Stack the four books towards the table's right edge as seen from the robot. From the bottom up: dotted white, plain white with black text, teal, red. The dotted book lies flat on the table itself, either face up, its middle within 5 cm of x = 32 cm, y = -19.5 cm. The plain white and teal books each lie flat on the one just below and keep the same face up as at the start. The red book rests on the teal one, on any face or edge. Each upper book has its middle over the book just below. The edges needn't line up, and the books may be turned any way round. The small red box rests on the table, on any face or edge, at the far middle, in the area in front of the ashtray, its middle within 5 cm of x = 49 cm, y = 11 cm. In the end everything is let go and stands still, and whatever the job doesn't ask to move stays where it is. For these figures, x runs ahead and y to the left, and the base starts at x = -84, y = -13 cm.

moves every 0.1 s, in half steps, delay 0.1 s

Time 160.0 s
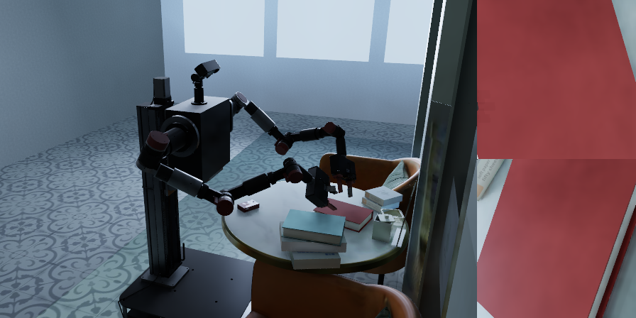C520 R606698674569566530482556419071e491675632 L624701699499572430430450449070e568665788 E500552

R506516515 L509506512
R501504504
hold
hold
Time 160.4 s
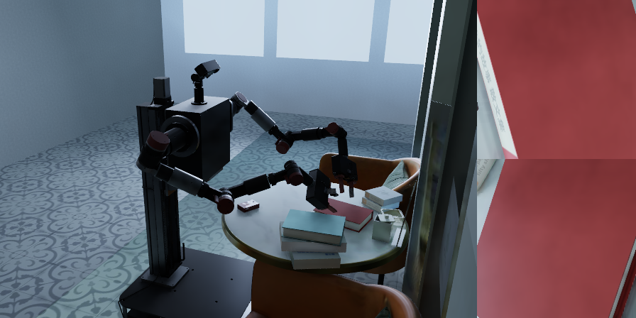C520 R607700675569566529481556419071e491675635 L625702700499572430429450450070e568665789 E500552

hold
R500506500 L500506500
R500514500 L500514500
R500528500 L502526499
R500538500 L502536499
R499540498 L500540500
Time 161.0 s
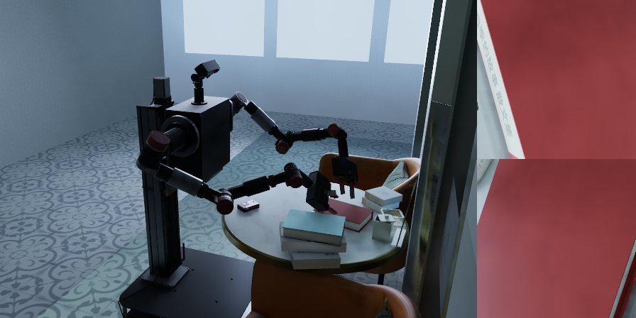C520 R608704675569566529481556419071e490675635 L626705700499571430429451450070e568665789 E500552

R499540498 L499540498
R501532502 L497530497
R502520506 L496520495
R506508510 L494510490
